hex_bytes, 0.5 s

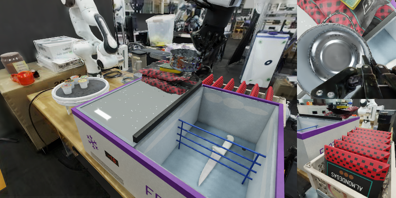R 189 135 533, -15 96 22, 98 12 16, 5. Camera 553, -1 50 87, 100 1 0

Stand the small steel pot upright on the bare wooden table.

C4E8616C37E080E89AFF5
